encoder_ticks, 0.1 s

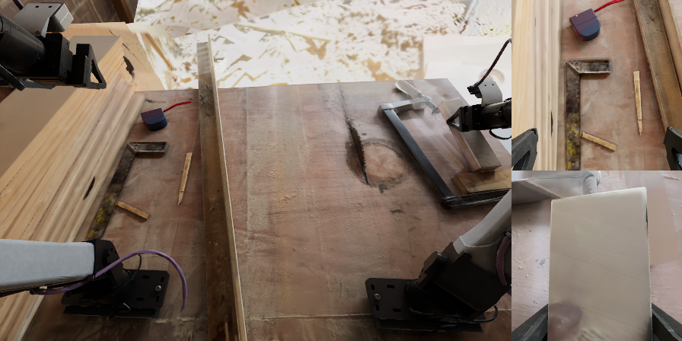R joints -37 130 94 -24 -27 -38, 474 -567 63, 64 8 -77, 14 -99 1, 54. L joints 13 73 89 -75 6 11, 282 347 318, 52 1 -85, 0 -100 -1, 89. Camera -83 3 562, 59 4 -81, 4 -100 -2
1623,3525,3122,1777,1741,1612,54,2199,2880,3065,1189,2118,2179,89

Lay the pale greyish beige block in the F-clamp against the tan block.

1637,3573,3167,1720,1781,1593,14,2199,2880,3065,1189,2118,2179,89
